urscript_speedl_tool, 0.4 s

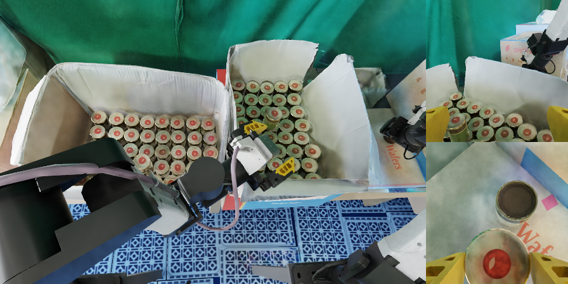R 618 639 367, 37 80 48, 77 3 -64, 48. L 141 426 215, 83 -5 56, 56 6 -82, 80. Camera 888, 3 89 46, 100 -3 0

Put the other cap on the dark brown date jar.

speedl(in_tool([0.003, 0.003, 0.020, -0.01, 0.01, 0.00]), a=5) # right
rq_move(140) # right
speedl(in_tool([0.000, 0.000, 0.000, 0.00, 0.00, 0.00]), a=5) # left
rq_move(38) # left
